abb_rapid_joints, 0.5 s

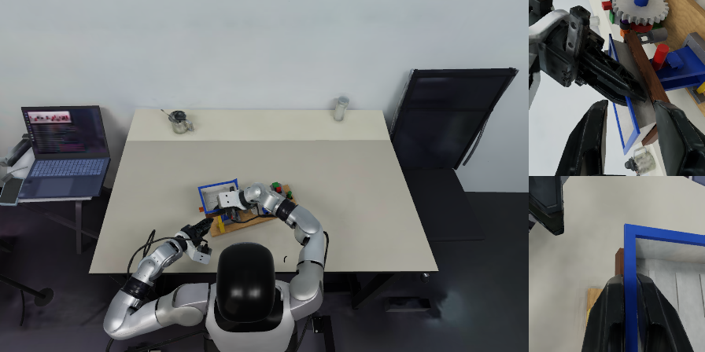R joints -87 -24 66 29 41 10 52, 310 116 159, -7 81 -58, 92 28 28, 7. L joints 18 70 21 -38 24 -19 -24, 252 130 184, 72 -60 -35, -17 34 -92, 30. Camera -180 -18 1068, 57 -2 -82, 0 -100 2
T_ROB_R: MoveAbsJ [-86.8,-24.3,65.7,29.2,40.9,10.4,51.5], vmax, fine, tool0;
T_ROB_R: g_MoveTo 7.4;
T_ROB_L: MoveAbsJ [18.1,69.7,21.2,-38.4,24.0,-19.4,-23.7], vmax, fine, tool0;
T_ROB_L: g_MoveTo 30.2;

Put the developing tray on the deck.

T_ROB_R: MoveAbsJ [-88.7,-23.2,67.5,29.5,39.5,13.2,51.5], vmax, fine, tool0;
T_ROB_R: g_MoveTo 0.0;
T_ROB_L: g_MoveTo 30.6;
